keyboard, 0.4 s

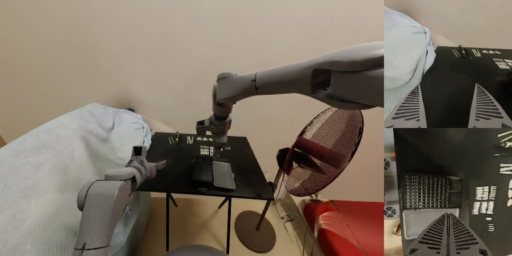R 113 497 585, 1 98 19, 8 -19 98, 2. L -192 515 557, 0 54 84, 100 0 0, 119. Base. Camera 598, 0 50 86, 100 0 0

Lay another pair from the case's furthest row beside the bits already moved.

R> d12 f4 w19 i3 q1 x2
